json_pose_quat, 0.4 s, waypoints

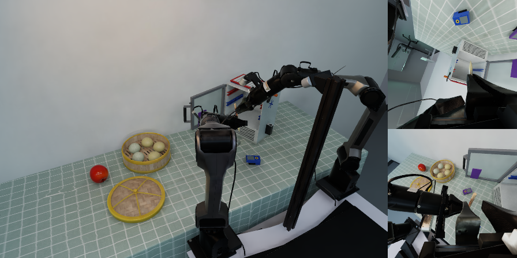R 298 4 296, 52 44 -73, 53 -84 -13, 36. L 291 21 229, 35 -80 -48, 80 53 -30, 6. Camera -441 580 841, 73 -37 -58, -45 -89 0
{"right": {"position": [0.298, 0.004, 0.296], "rotation": [0.160, -0.899, -0.237, -0.331], "gripper": 0.036}, "left": {"position": [0.291, 0.021, 0.229], "rotation": [0.372, 0.340, 0.791, -0.347], "gripper": 0.006}}

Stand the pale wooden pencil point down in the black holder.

{"right": {"position": [0.309, 0.012, 0.281], "rotation": [0.155, -0.901, -0.233, -0.333]}, "left": {"rotation": [0.373, 0.340, 0.791, -0.346], "gripper": 0.000}}
